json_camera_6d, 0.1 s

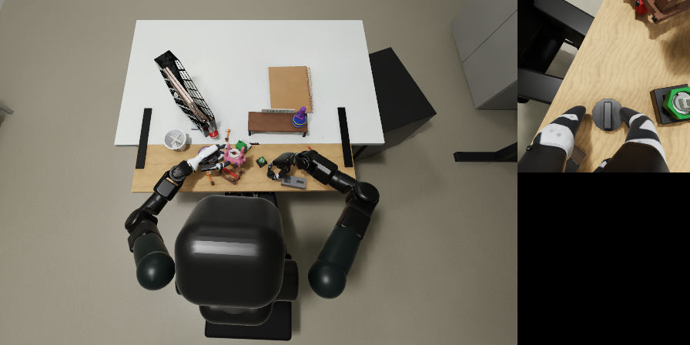R 53 9 1154, -44 52 73, -42 -84 35, 34, tips 8 45 211, 14 93 203, -3 55 138, -25 64 135, -47 75 136. L -114 -65 1072, 97 4 -24, 16 -84 51, 53, tips 5 38 184, 15 141 186, 25 88 133, 47 96 126, 69 107 120. Camera 1120, 1 -32 -95
{"right": {"position": [0.053, 0.009, 1.154], "rotation": [-0.795, 0.155, -0.586, -0.419, -0.839, 0.347], "gripper": 0.034, "thumb": [0.008, 0.045, 0.211], "index": [0.014, 0.093, 0.203], "middle": [-0.003, 0.055, 0.138], "ring": [-0.025, 0.064, 0.135], "little": [-0.047, 0.075, 0.136]}, "left": {"position": [-0.114, -0.065, 1.072], "rotation": [0.179, 0.536, 0.825, 0.164, -0.843, 0.512], "gripper": 0.053, "thumb": [0.005, 0.038, 0.184], "index": [0.015, 0.141, 0.186], "middle": [0.025, 0.088, 0.133], "ring": [0.047, 0.096, 0.126], "little": [0.069, 0.107, 0.120]}}

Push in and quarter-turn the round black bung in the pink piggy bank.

{"right": {"position": [0.052, 0.009, 1.155], "rotation": [-0.793, 0.159, -0.588, -0.422, -0.840, 0.342], "gripper": 0.028, "thumb": [0.008, 0.045, 0.211], "index": [0.014, 0.093, 0.203], "middle": [-0.003, 0.055, 0.138], "ring": [-0.025, 0.064, 0.135], "little": [-0.047, 0.075, 0.135]}, "left": {"position": [-0.114, -0.065, 1.072], "rotation": [0.179, 0.536, 0.825, 0.164, -0.843, 0.512], "gripper": 0.004, "thumb": [0.005, 0.038, 0.184], "index": [0.015, 0.141, 0.186], "middle": [0.025, 0.088, 0.133], "ring": [0.047, 0.096, 0.126], "little": [0.069, 0.107, 0.120]}}
